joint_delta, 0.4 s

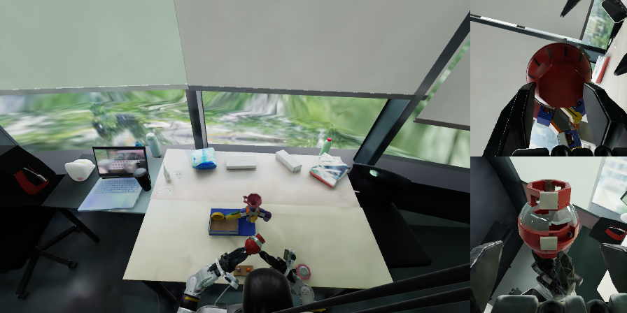R joints -1 -23 8 -12 91 37 44, 231 -29 164, 44 76 48, 51 23 -83, 79. L joints 0 32 0 -18 36 -49 -7, 230 40 184, 48 -83 27, -1 -31 -95, 36. Camera -73 66 1016, 70 4 -71, 6 -100 0

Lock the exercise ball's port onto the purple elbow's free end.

R461548518472513491403501 L500500500500500500500464
